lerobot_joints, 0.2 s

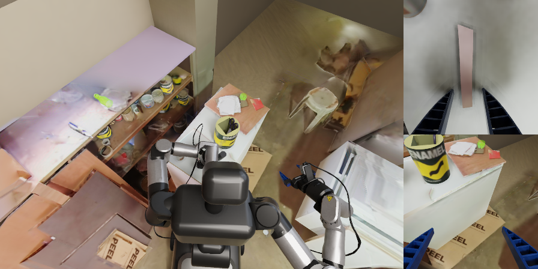R joints 62 -47 -69 -129 57 -58 43, 233 -418 220, 74 30 -60, 38 -93 0, 102. L joints -84 32 -83 -102 69 89 -47, 342 51 1, 18 19 -96, 73 -69 0, 42. Camera -125 40 1245, 48 2 -88, 3 -100 0
{"right_j1.pos": 62.0, "right_j2.pos": -47.0, "right_j3.pos": -68.8, "right_j4.pos": -129.5, "right_j5.pos": 57.1, "right_j6.pos": -58.3, "right_j7.pos": 42.6, "right_grip.pos": 100, "left_j1.pos": -84.4, "left_j2.pos": 32.0, "left_j3.pos": -82.6, "left_j4.pos": -101.7, "left_j5.pos": 68.7, "left_j6.pos": 89.1, "left_j7.pos": -47.5, "left_grip.pos": 41}

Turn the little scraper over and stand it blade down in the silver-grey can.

{"right_j1.pos": 62.0, "right_j2.pos": -47.0, "right_j3.pos": -68.8, "right_j4.pos": -129.5, "right_j5.pos": 57.1, "right_j6.pos": -58.3, "right_j7.pos": 42.6, "right_grip.pos": 100, "left_j1.pos": -84.5, "left_j2.pos": 31.9, "left_j3.pos": -82.6, "left_j4.pos": -101.6, "left_j5.pos": 68.7, "left_j6.pos": 89.1, "left_j7.pos": -47.5, "left_grip.pos": 37}
